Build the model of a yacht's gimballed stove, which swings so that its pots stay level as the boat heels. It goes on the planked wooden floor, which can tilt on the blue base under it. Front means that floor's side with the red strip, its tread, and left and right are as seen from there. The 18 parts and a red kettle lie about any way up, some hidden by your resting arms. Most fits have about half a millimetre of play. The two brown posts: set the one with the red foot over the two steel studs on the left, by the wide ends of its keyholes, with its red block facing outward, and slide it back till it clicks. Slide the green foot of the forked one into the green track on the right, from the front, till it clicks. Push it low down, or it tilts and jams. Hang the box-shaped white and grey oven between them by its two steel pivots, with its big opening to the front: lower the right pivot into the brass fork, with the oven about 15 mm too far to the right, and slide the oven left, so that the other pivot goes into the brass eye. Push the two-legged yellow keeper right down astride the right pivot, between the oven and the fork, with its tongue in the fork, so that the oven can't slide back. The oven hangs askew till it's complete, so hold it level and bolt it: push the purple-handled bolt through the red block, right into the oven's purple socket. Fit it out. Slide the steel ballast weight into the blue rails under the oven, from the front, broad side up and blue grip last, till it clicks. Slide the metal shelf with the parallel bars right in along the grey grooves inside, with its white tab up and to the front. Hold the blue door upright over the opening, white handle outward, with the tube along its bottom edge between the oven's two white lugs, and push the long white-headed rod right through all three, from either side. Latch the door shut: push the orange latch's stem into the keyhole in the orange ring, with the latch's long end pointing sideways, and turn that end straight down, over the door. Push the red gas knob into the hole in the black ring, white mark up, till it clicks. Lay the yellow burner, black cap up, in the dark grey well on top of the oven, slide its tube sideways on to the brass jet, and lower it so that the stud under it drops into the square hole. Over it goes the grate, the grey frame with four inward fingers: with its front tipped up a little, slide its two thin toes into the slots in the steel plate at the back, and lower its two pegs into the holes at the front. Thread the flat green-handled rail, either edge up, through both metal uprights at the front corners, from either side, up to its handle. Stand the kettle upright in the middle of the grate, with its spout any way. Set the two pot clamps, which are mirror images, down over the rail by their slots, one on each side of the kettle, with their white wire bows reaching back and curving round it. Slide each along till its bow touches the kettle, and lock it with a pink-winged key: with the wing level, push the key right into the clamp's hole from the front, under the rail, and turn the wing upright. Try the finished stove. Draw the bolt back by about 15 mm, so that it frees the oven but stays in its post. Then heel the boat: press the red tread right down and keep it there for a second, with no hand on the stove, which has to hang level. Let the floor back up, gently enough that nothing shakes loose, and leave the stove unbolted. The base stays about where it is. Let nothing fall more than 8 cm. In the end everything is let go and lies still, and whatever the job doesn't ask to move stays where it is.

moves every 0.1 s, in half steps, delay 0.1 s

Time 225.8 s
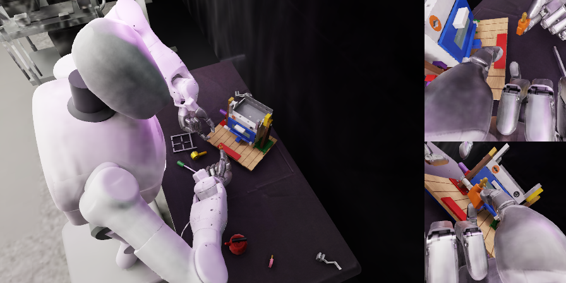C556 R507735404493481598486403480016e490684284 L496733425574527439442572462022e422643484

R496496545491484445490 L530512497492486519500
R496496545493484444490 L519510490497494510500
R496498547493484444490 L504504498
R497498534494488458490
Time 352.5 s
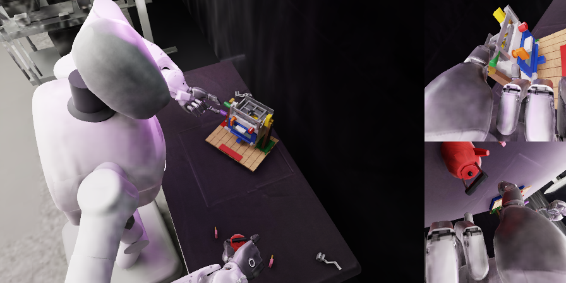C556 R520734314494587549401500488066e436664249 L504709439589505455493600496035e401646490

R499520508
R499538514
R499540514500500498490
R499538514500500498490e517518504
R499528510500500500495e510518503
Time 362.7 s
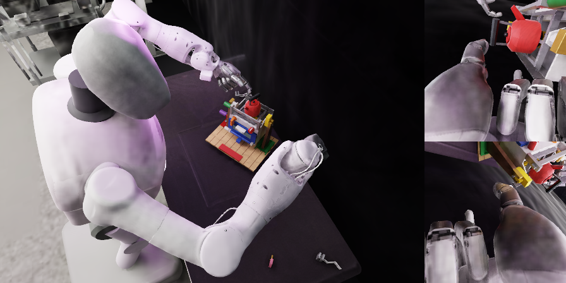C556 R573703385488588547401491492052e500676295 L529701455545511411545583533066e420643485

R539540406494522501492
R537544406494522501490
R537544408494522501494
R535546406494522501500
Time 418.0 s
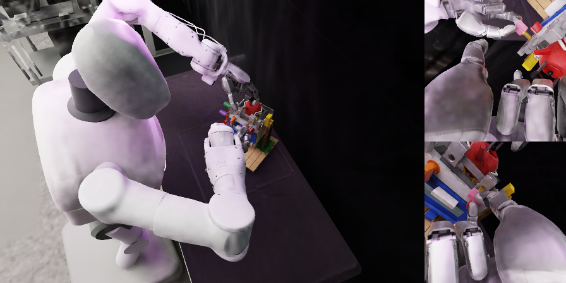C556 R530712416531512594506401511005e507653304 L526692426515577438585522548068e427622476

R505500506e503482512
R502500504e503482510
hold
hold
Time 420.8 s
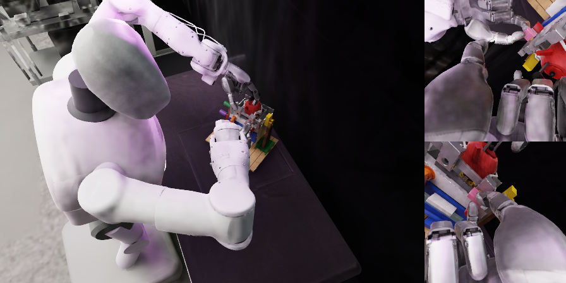C556 R533713420529510595513401507005e508649309 L526692426515577438585522548068e427622476

R500502500518500522498
R500502500516500523498
R500500500516500521498
R500500500516502521498
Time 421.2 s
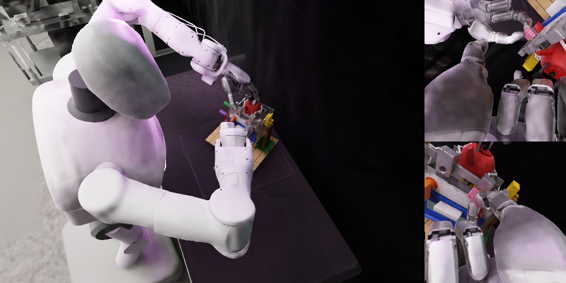C556 R532713420528503596528404494005e507652305 L526692426515577438585522548068e427622476

R500502500516502521498
R500502500516500521498
R500502500516500521498
R500502500518502520498
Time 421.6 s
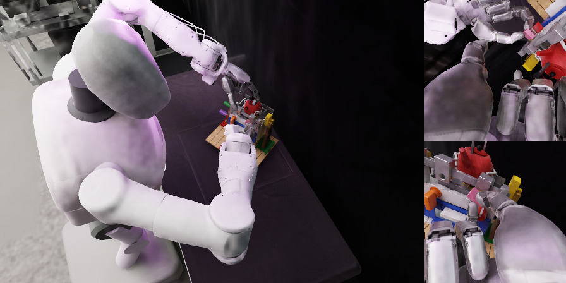C556 R532713420529496596543411483005e507655303 L526692426515577438585522548068e427622476

R500502500518502520498
R500502500516500521498
R500502500516500521498
R500502500516502521498
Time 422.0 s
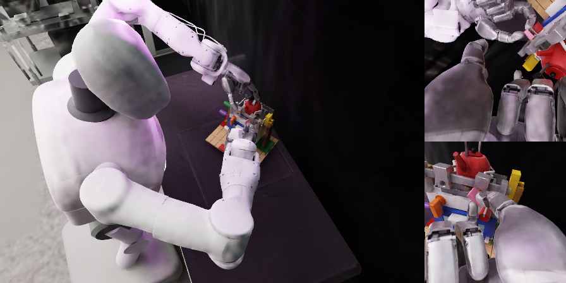C556 R532713420531488594556422472005e506659301 L526692426515577438585522548068e427622476

R500502500516502521498
R500502500516500521498
R500502500516500521498
R500502500516500521498
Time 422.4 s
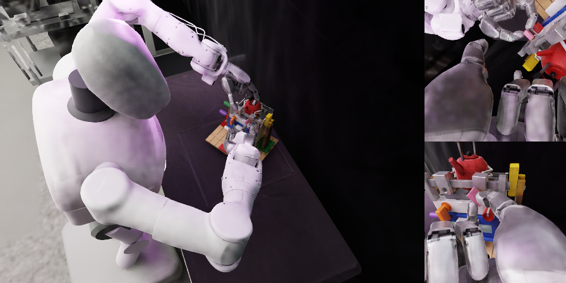C556 R532714420534481592567436463005e505663301 L526692426515577438585522548068e427622476

R498502500516502521498
R498502500514502519498
R500502500514500519498
R500500500516500521498
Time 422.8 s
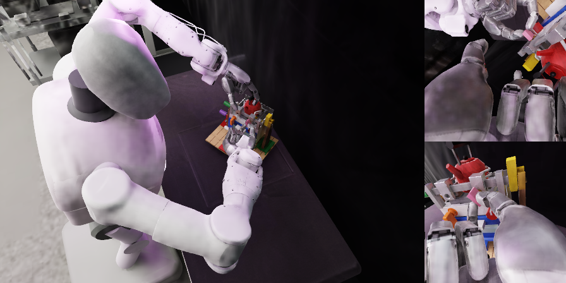C556 R532714420538476590575451456005e505666300 L526692426515577438585522548068e427622476

R500500500516502521498
R498502500516502519498
R498502500516500519498
R498500502516500521498
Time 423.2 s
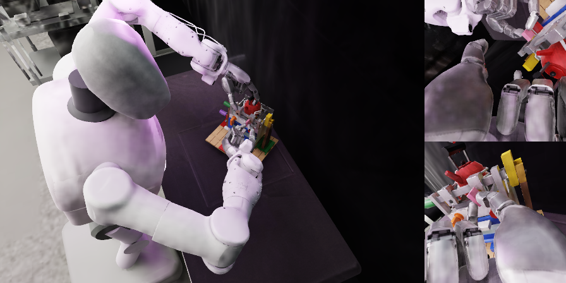C556 R532714420542472586581468450005e504671301 L526692426515577438585522548068e427622476

R500500502516500521498e490534499
R500500500516500519498e488536497
R498502500516502519498
R498500502516502521498
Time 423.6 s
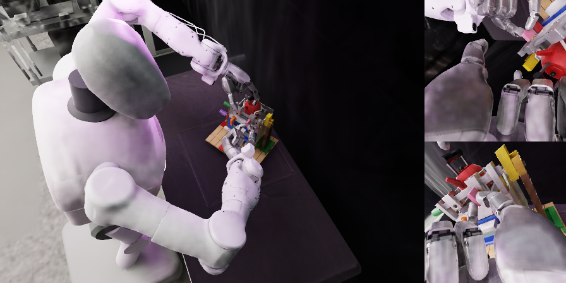C556 R532714421547468582584487447005e501677301 L526692426515577438585522548068e427622476

R498500502516500521498
R500500500509500511498
hold
hold
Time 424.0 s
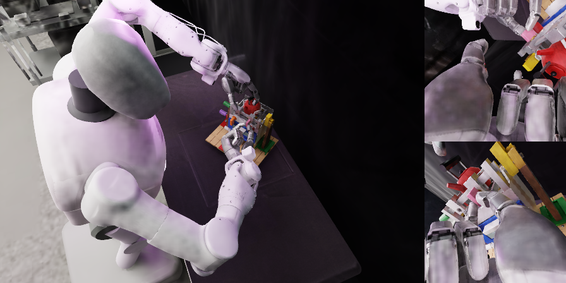C556 R531714421551466579584501446005e497686300 L526692426515577438585522548068e427622476

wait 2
R500498496500500500528
R497496494500500500528
R490484483500500500519
R483474471
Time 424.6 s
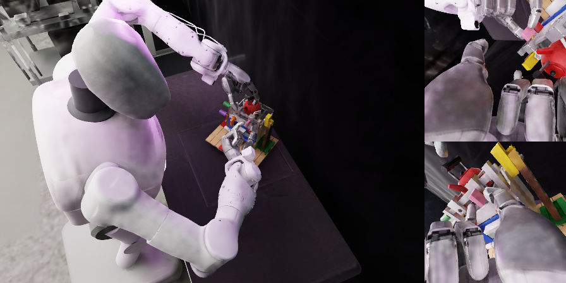C556 R531713420551466579584501446026e497685299 L526692426515577438585522548068e427622476

R483474468
R483476471e484498461
R492486483e488504477
R497500494
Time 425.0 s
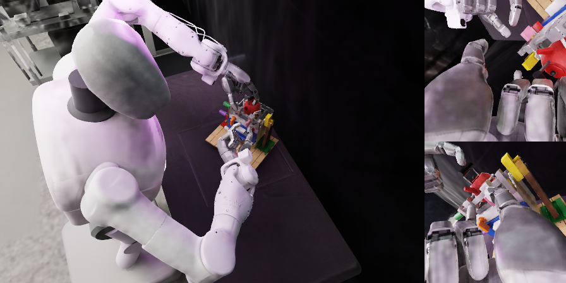C556 R527708414551466579584501446027e495683291 L526692426515577438585522548068e427622476

hold
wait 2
R497502490501500488500
R494504480502502478500
R488506459504506459500
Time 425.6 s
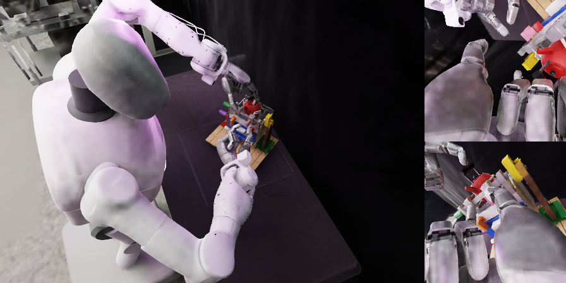C556 R527708412549463579584496446027e494683290 L526692426515577438585522548068e427622476

R484506443507506443500
R484508439506506439500
R482508439508506439500
R482512439506510439500
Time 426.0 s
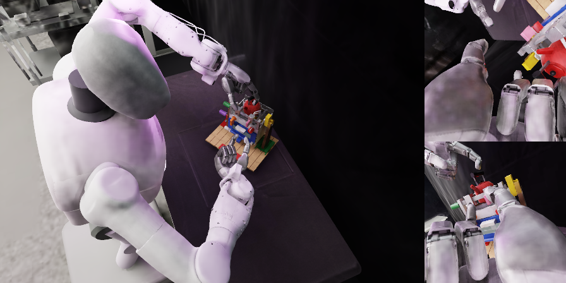C556 R523709401532442575573465442027e491682283 L526692426515577438585522548068e427622476

R484514439506512439500
R484516439506516441500
R484520441504520441500
R485522445503520445500
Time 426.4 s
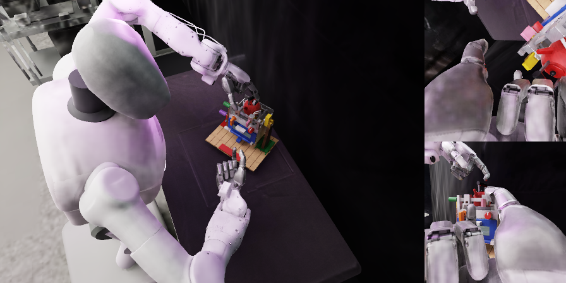C556 R519712388509429570544440433027e487681278 L526692426515577438585522548068e427622476

R485522449503522449500
R485524447499524448500
R485526445495526446500
R485524445493526444496
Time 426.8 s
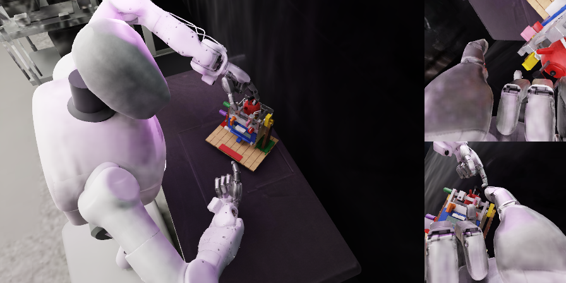C556 R516717377492429570505429429027e483681273 L526692426515577438585522548068e427622476

R485524445489528445500
R487524445485528445500
R485526445483526447500
R485526445479524448500
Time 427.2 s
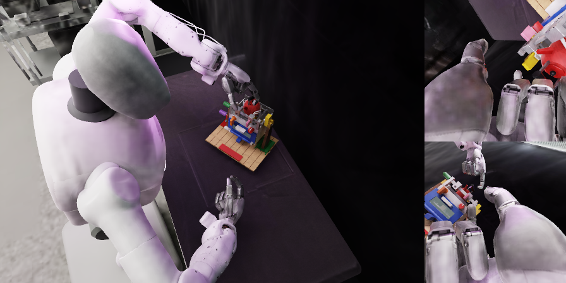C556 R512722365479443579461431439026e477680268 L526692426515577438585522548068e427622476

R485526445475524448500
R484528441467524449500e405508451
R484532435459524446500e405494453
R484534433449520449500e433462456
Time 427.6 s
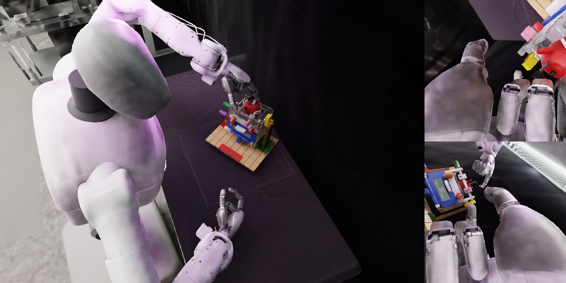C556 R509727356476465590431441459026e465680260 L526692426515577438585522548068e427622476

R484536435445518453500e460440462
R483534445446510465500
R483534451443504471500
R488538457439500476500
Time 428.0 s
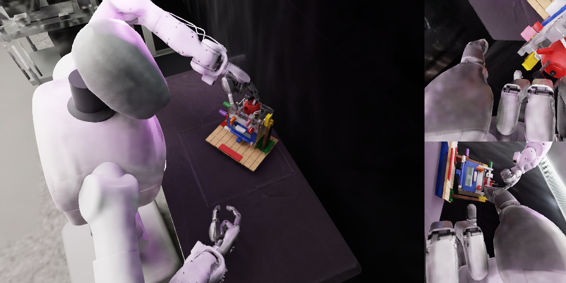C556 R506734343482510598411456488026e460667254 L526692426515577438585522548068e427622476

R486526475463500488500
R496524456452502481500e535424513
R492532442437502476500e523420512
R493532448440502478500
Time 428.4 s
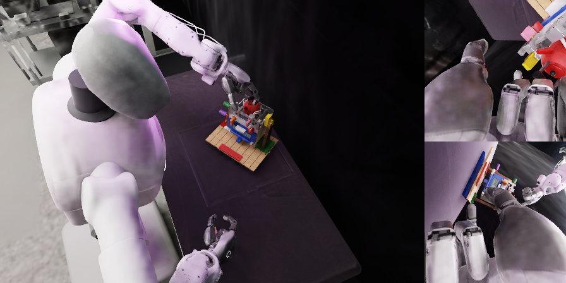C556 R503741337485545588406465501026e470651257 L526692426515577438585522548068e427622476

R490532455442502479500
R488534455440500480500
R491526467456500484500
R494516478473502491500e498498498
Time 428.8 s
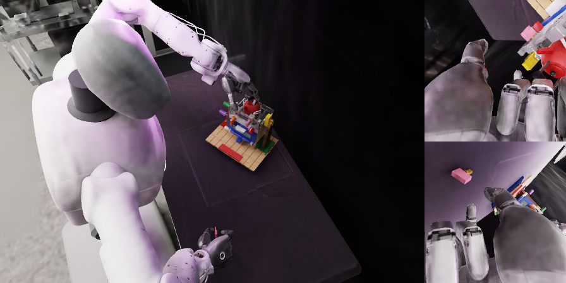C556 R501748326496581559402485514026e474641260 L526692426515577438585522548068e427622476

R497508490487502495500e491502493
hold
hold
hold
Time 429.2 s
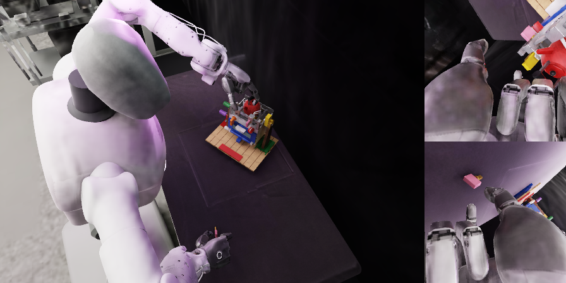C556 R500749325498584554402488515026e474642260 L526692426515577438585522548068e427622476

hold
R503520506500494500500
R503538514500490500500
R499542514500494502491
R499538514500498502491
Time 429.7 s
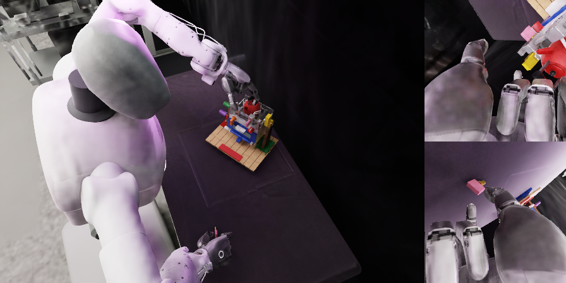C556 R501754327496584554401488511023e472647258 L526692426515577438585522548068e427622476

R499528510
R499520508
R498510504
hold
